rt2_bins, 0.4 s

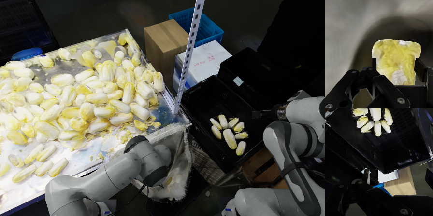R 349 -424 389, 49 0 -87, -1 100 0, 87. L 289 96 -331, -1 15 -99, 52 85 13, 62. Camera -85 31 1121, 55 -1 -84, -2 -100 0

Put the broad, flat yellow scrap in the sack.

0 128 128 128 128 128 128 1 134 128 98 132 137 128 193
